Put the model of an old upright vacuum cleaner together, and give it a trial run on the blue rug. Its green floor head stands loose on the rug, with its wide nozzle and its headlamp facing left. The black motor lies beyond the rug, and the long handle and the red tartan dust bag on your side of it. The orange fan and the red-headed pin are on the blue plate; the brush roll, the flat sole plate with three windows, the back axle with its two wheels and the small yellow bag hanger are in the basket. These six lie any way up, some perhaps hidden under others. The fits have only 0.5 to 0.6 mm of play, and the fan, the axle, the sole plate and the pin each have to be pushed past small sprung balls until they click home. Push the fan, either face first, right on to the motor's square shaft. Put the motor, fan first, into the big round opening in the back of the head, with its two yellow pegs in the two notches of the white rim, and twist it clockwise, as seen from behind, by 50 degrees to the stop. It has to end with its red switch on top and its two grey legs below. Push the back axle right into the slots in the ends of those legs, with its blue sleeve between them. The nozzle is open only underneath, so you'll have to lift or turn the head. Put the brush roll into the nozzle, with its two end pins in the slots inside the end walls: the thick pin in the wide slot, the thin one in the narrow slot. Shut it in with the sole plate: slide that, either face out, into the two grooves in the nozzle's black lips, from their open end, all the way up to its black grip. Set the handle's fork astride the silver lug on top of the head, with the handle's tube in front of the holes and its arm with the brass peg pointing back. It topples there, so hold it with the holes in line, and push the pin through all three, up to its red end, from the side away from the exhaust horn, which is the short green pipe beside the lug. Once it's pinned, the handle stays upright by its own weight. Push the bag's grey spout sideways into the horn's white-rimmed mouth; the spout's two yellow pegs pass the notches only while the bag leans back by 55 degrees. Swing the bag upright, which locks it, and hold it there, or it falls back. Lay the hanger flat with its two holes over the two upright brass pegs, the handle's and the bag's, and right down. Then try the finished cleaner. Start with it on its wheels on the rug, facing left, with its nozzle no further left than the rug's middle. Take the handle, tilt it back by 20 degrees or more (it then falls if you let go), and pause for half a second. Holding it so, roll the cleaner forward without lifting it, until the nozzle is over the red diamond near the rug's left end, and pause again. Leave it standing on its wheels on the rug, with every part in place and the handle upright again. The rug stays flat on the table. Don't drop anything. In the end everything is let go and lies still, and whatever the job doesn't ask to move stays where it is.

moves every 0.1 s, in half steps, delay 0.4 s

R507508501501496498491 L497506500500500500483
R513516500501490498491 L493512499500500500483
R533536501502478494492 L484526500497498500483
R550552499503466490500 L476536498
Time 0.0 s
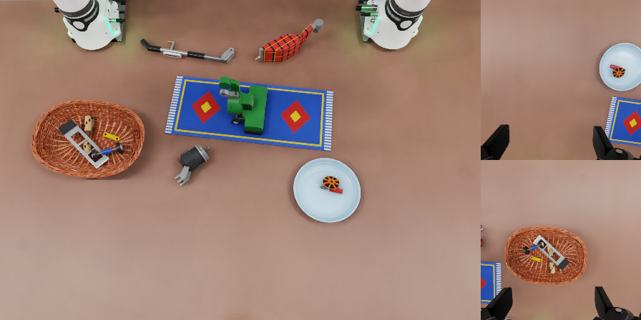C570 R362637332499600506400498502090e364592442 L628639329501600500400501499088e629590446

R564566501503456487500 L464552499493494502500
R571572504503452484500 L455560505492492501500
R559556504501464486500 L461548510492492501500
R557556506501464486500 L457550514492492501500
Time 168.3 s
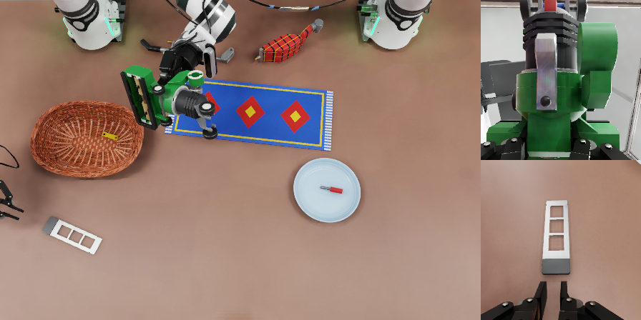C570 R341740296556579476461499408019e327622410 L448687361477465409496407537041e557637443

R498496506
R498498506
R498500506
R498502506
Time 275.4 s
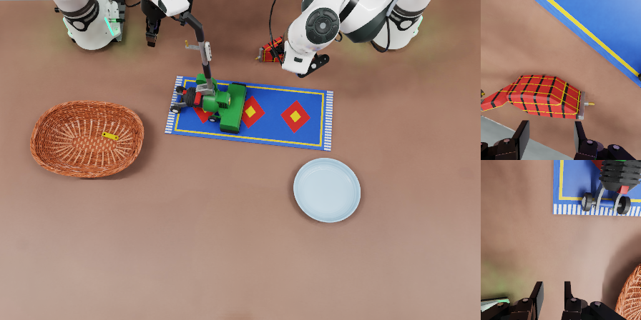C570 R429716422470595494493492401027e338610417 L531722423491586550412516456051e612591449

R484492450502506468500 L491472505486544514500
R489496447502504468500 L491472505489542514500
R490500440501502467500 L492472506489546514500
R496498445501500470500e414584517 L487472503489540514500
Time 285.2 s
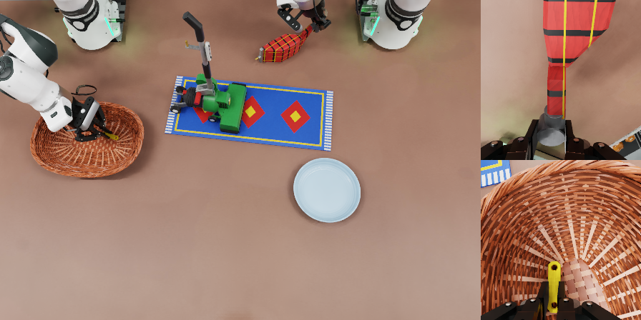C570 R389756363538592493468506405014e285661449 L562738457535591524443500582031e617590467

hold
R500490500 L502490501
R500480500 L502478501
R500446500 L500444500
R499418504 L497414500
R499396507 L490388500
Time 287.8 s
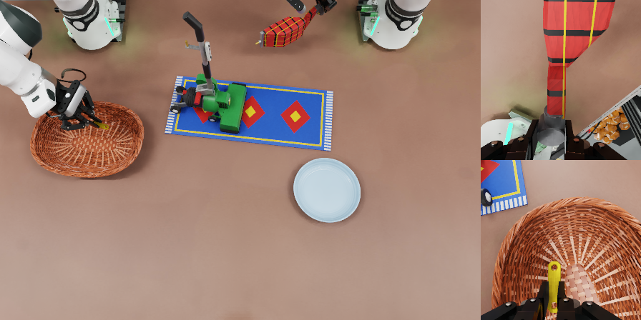C570 R389736364538592492468505405014e285653455 L562718458535590525443499582031e630591480

L503500497
L503500497
L503500497
R507498498 L492500491493500499490
R511498499503500500490 L482502488488502498490
R524492496505498497490 L455504476474504497490
R535488492508498496490 L430506466463506495490
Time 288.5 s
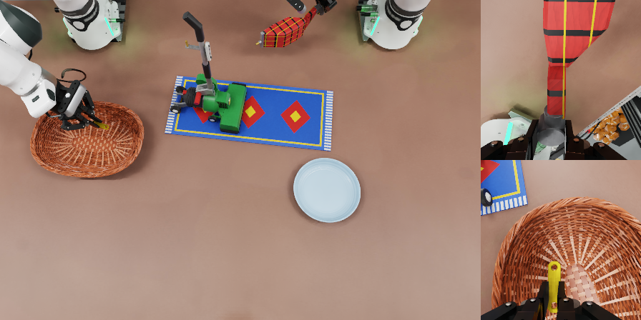C570 R389736364538592492468505405014e285653455 L562718458535590525443500582031e630591480

R549482488511498496490 L411510461457506496490
R558478486512498494490 L399514462458506494490
R550480486511498496490 L413516470471504494490
R551478488513500497490 L412518472473504496490
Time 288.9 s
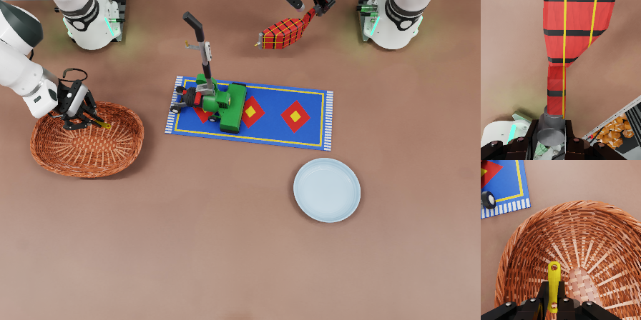C570 R391735364539592494469507405014e285653453 L559718456536592517443507582031e629591480

R556476489515502497490 L407520468471504497490
R548478492514502499490 L418518474476504498490
R553476492515502497490 L412518478474504500490
R558474493518502497490 L409518475470504499490
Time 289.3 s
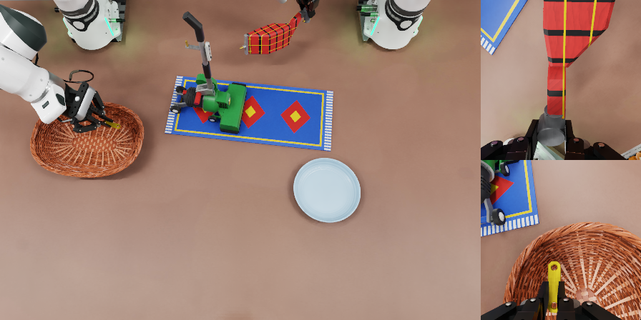C570 R400733362543590500472513405014e287653444 L548717450538592494445528579031e622591475

R548478495515502497490e520512447 L421516480474502497490
R553476495517502495490e523514444 L416516483474502497490
R556476494518502497490 L411518482471504497490
R546478494517502498490 L423516486474504497490
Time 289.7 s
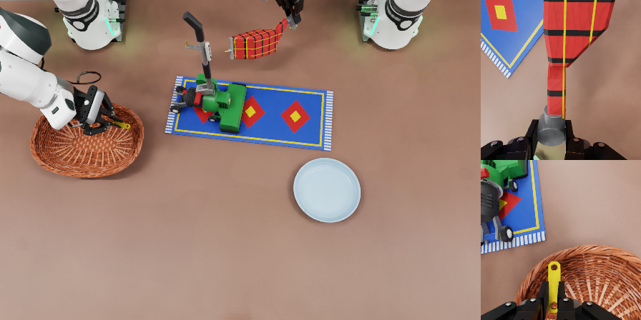C570 R408730361545589505475519405014e290652435 L537719444537590476447542574031e611591464

R552478493517500498490 L419518488471504497490
R556476494518500497490 L414518482467504499490
R547480497518502497490 L424516482470504499490
R551480498520502498490 L419518483469506500490
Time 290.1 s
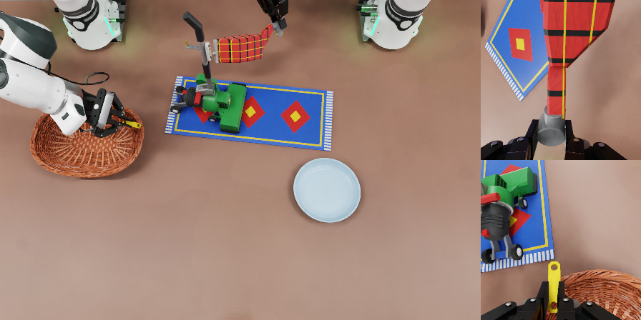C570 R417727360548587512477525406014e294652427 L526719439536584460447554566031e600595452

R555478499521500496490 L414518479464506499490
R547480499519500495490 L424516482469506500490
R552480499519500495490 L419518483467506499490
R557478500522500495490e536526449 L414518479465508502490
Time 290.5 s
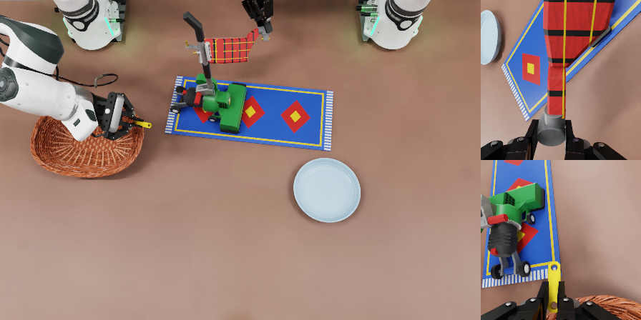C570 R426724358550585517479531407014e299652418 L515720435535576445448564556031e587602446

R548482501522500495490e531526458 L426516481469506500490
R549486504522500495490 L421518482467506502490
R547492505521500496490 L415518477465508502490
R535498508518500497490 L424516482467506502490
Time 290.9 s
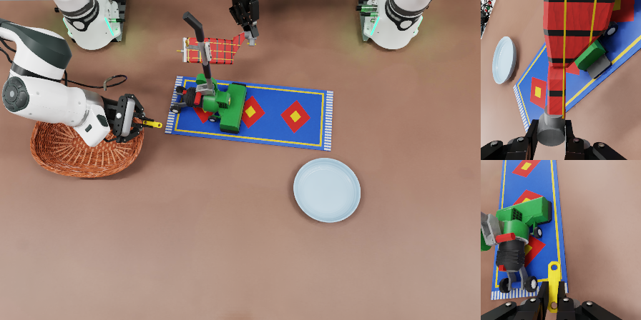C570 R434721357551583523481537409014e304652411 L504720430531566431448572545031e577610446

R533506517517500498490 L421518482466508501490
R531512522518500497490 L416518480462508502490
R524514525517500498490 L426516483467508502490
R525520533517502498490e507528485 L423522481466508503490
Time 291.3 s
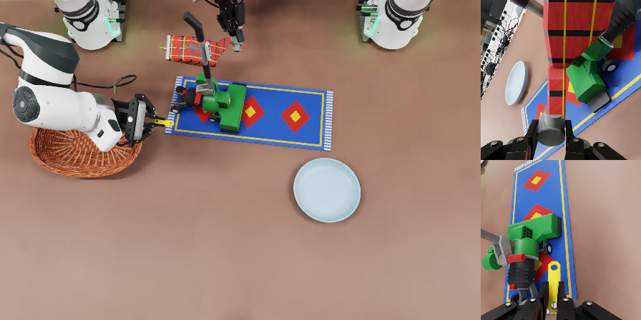C570 R443717356554580528484542411014e310652405 L493721425527553420447578534031e567618449

R525524539515502497490e503528490 L422524478468508505490
R518524535514504499490 L437520482473506501490
R516528541511504499490 L451530481479504501490
R515528545511504499490 L462536480484502500490
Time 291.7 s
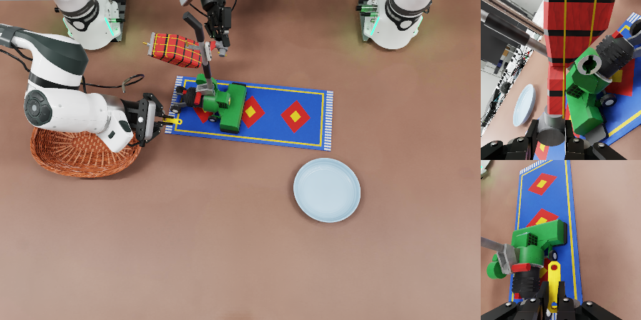C570 R449717358553579531485545412014e314653402 L482721421522539410446581522031e560628453

R512528549510504500490 L468536479488502498490
R507522539510504500490 L477530487491502498490
R505520535507504501490 L484528492
R503520531507504501490 L487526494
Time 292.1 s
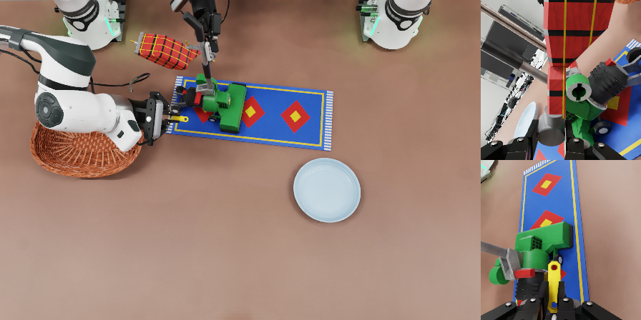C570 R452719361554577533486547413014e316653401 L474724417518527405444582513031e554637456

R503520531506504502490 L488526496
R502522530506504502490 L488528496
R503522528506504502490 L488530496
R504522527503504503490 L487532494
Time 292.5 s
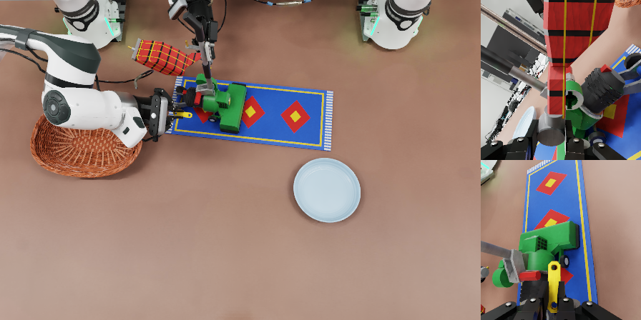C570 R454721364555576534487548414014e316653400 L472727414518524405444582510031e552642457

R504522527 L487532494
R499522523 L487530497
R498520519503504503490 L487526500
R494518513503504503490 L486522504
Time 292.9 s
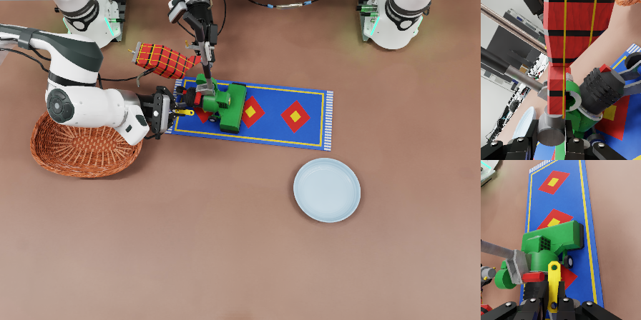C570 R455722367555576535487549414014e316654400 L472728412518523405444582509031e552643456

R494516511502504504490 L486518504
R496516512 L486518504
R496514512 L489516504
R496512512 L492512504
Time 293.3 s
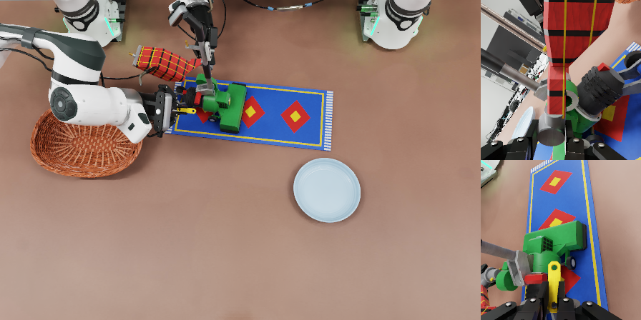C570 R456723368555576535487550414014e316654400 L472730411519523404444582509031e551644456

R497506510 L496506502
R499502507
R499498504
R497498503 L500494497
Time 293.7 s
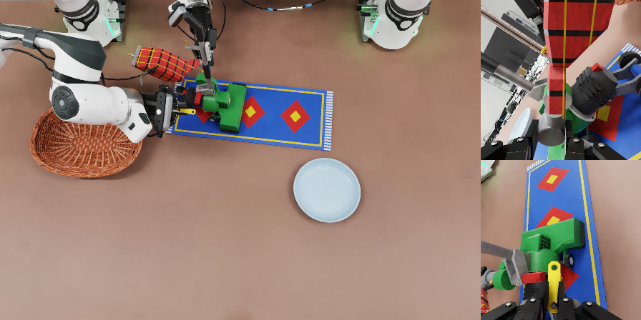C570 R456724369554577534485549414014e316654400 L470732411517523404444582510031e551646456

R496498502 L501496498
R496498502
R496498502
hold
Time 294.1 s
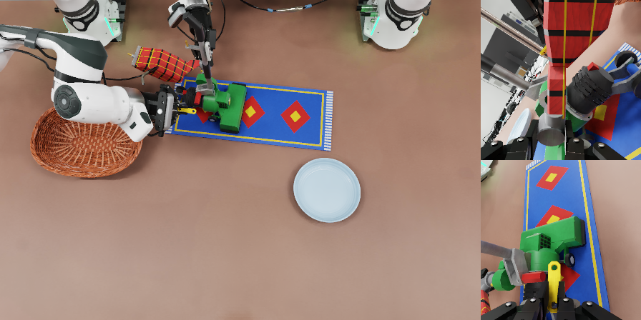C570 R456725370554577534484550415014e316655400 L470733412517523404444582510031e550647457

hold
hold
hold
hold
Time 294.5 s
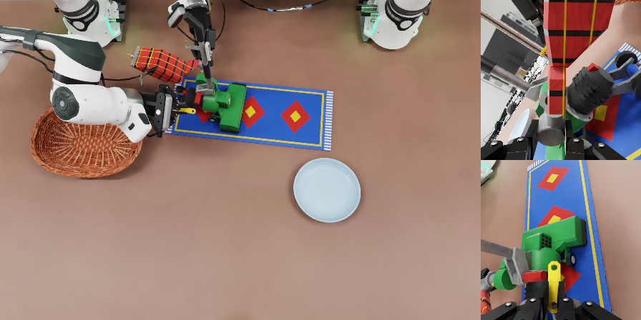C570 R456725370555576535484551415014e315657400 L470733411517523404445583510031e550647457

hold
hold
hold
R502508501 L501498498
R507514504 L500496497
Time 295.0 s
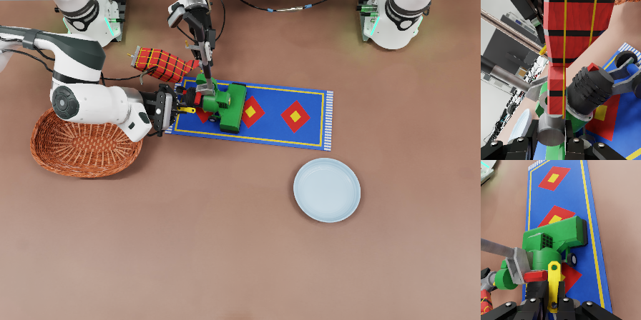C570 R456725370555576535485550415014e315657400 L470733411517523404445583510031e550647457

R517528511 L500496497
R523538516500500503490 L498496496
R527540514 L498496496502500501490
R531538512 L498496496
R531532510502504501490 L498498496
R529528508 L498500496
R526524506 L498502496
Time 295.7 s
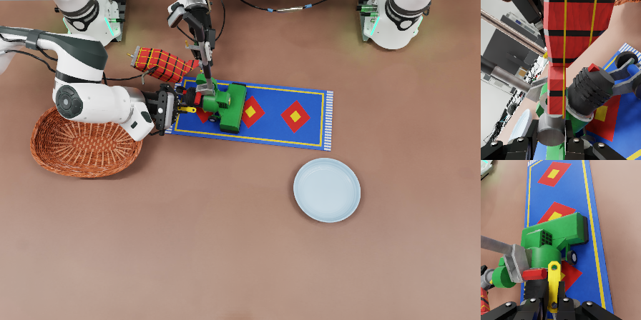C570 R456727372553577536485550415014e315657400 L469732411517523404445583510031e550647457

R520518504
R519518502
R519518505
R519516505 L500500500
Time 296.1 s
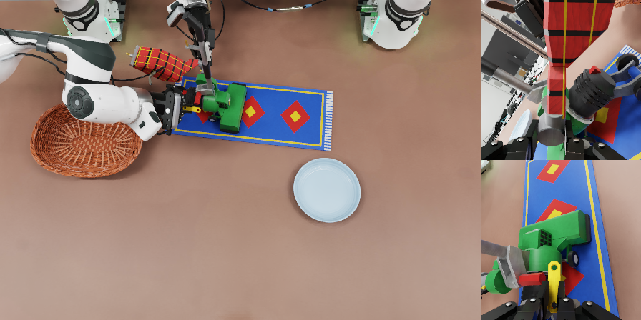C570 R459731374553577536485550415014e317658398 L469732411517523404445583510031e551646457

R518514507
R516512508 L501500498
R516510505
R515510504
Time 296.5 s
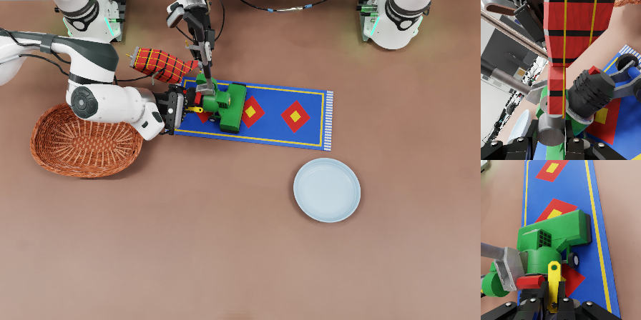C570 R460733375553577536485550415014e318658397 L469732411517523404444583510031e551646456

R513508500
R513508500
R511508499
R511508499
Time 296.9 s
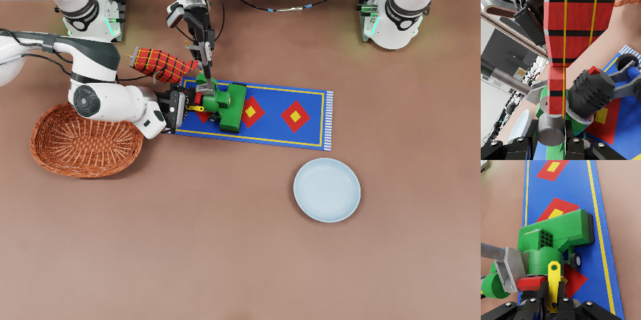C570 R461734376553577536485550415014e318658397 L469732410517523404444583510031e551646456

R511508499
R507506501
R504504501
R503502503
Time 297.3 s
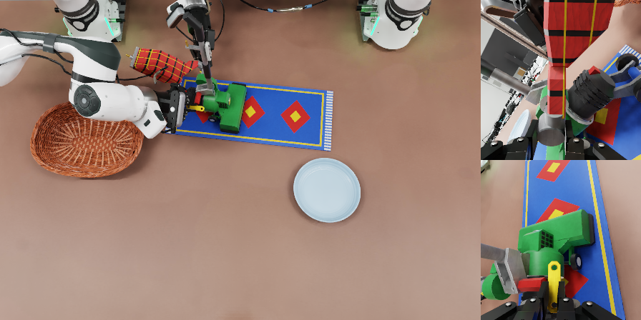C570 R461734376553577536484550415014e319658397 L469732410517523404444583510031e551646456

hold
hold
hold
hold
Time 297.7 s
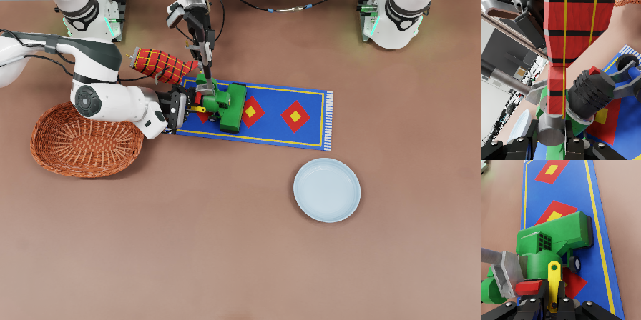C570 R462734376554577535484550415014e319659397 L469732410517523404444583510031e551646456

hold
hold
R495500496
R495500496
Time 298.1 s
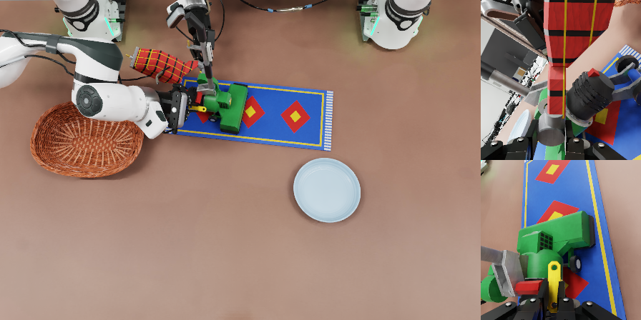C570 R462734376554577535484551415014e319659396 L469732410517523404444583510031e551646456

R497500497 L506500499499504502490
R497500497 L511500499499508502490
R497500497 L510500498499506502490
R497500497 L510496500499506504490
R497498497 L507496501498506506490
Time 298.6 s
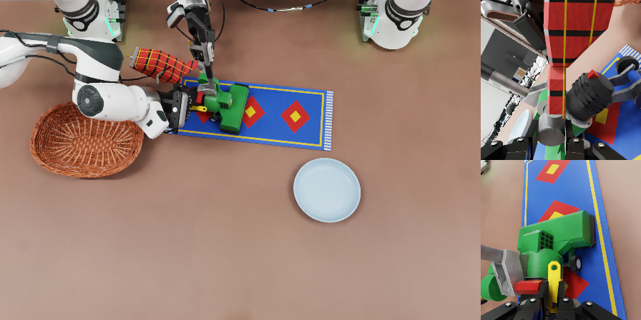C570 R463735376554577535484551415014e320659396 L469732410517523404445583510031e551646456

R497498497 L504496501498504506490
L502498501496504507490
L499498502496502507490
L497500500496502507490
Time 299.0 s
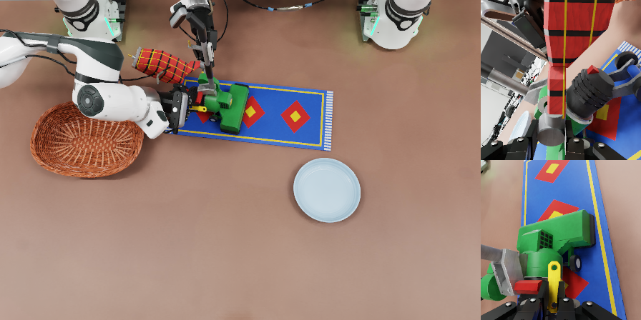C570 R462735376553577535484550415014e320658396 L471732410515524404446584513031e552643456

L496500499498502506490
hold
hold
hold
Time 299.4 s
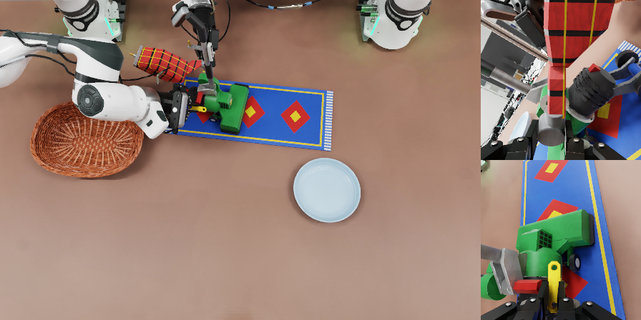C570 R462735376553577535483550415014e320658396 L472732411513524404446583513031e552642455

hold
hold
hold
hold
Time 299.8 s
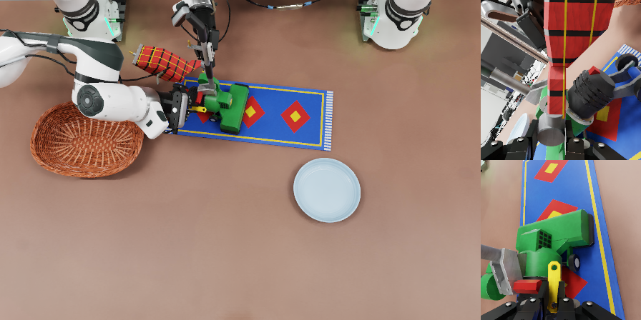C570 R462735376553577535483550415014e320658396 L471732410512523404445582513031e552642455

hold
L500500497
L499500494
L499500492
L498500490
L499500489
L498500490
L498500493
L498498496
